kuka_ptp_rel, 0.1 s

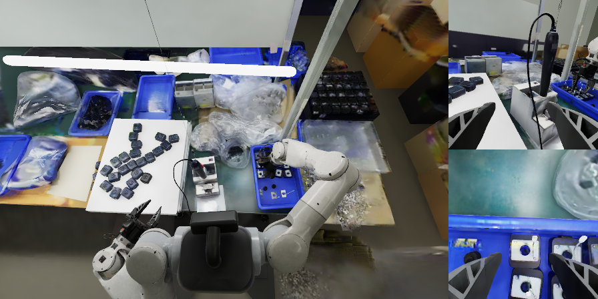R joints 28 -47 -72 -92 54 0 36, 392 -254 82, -2 29 -96, 100 4 -1, 54. L joints 144 -96 -148 -131 -36 9 -78, 192 276 256, 82 -56 -13, -55 -83 13, 59. Camera -21 -28 1197, 45 -1 -89, -5 -100 -1

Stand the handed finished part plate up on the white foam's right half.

R: PTP_REL {A1 -0.31, A2 -0.08, A3 0.11, A4 0.36, A5 -0.01, A6 -0.15, A7 0.03}
R: GRIP(54.9)
L: GRIP(58.2)
